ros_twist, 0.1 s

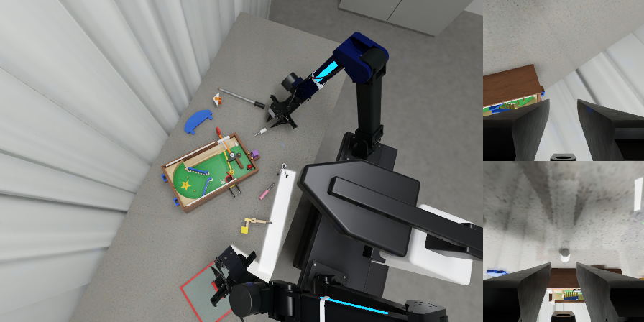R 353 -264 36, 42 60 -67, -82 57 0, 30. L 326 313 218, 77 0 -64, 36 82 44, 30. Camera 303 190 962, 11 -26 -96, -92 -39 0

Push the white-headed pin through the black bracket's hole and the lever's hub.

right_twist: {linear: {x: 0.008, y: 0.006, z: -0.007}, angular: {x: -0.01, y: -0.03, z: 0.00}}
right_gripper: {position: 0.030}
left_twist: {linear: {x: 0.000, y: 0.000, z: 0.000}, angular: {x: 0.00, y: 0.00, z: 0.00}}
left_gripper: {position: 0.030}
